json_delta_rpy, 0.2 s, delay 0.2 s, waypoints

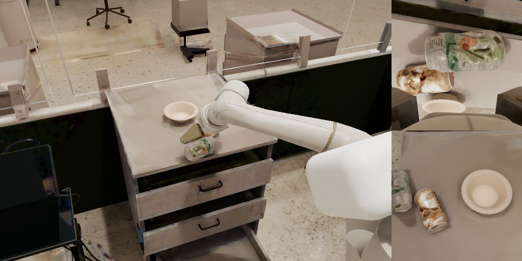R 701 56 860, 53 8 -84, -15 99 0, 159. Camera -124 418 1554, 74 -30 -60, -38 -93 0

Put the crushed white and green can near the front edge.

{"arm": {"position": {"x": 1.7, "y": 5.2, "z": -19.7}, "rotation": {"roll": -0.1, "pitch": 0.0, "yaw": 0.2}}}
